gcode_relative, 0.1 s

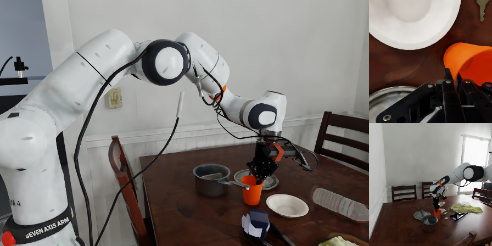R 668 -223 73, -11 7 -99, -85 51 13, 7. Camera -125 -592 527, 70 67 -24, 69 -73 -3

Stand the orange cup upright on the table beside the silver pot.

G91 G1 X-1.4 Y0.2 Z-0.8 A0.0 B0.0 C0.0 S35.8
